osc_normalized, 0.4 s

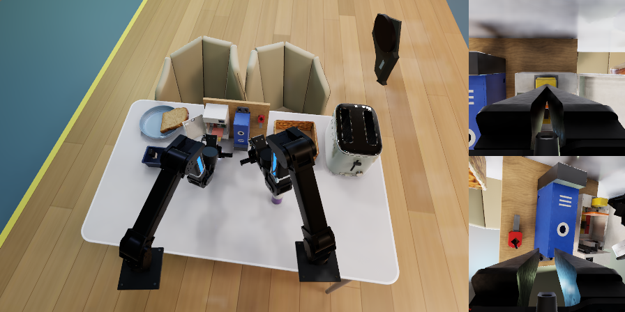R 442 -117 180, 93 23 -30, -27 96 -8, 19. L 523 49 84, 92 -17 -34, 18 98 -1, 0. Camera -191 -28 1101, 54 0 -84, -4 -100 -3

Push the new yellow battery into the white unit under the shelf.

[0.000, 0.000, 0.000, 0.000, 0.000, 0.000, 0.53, 0.057, -0.026, 0.002, -0.002, 0.000, -0.004, 1.00]
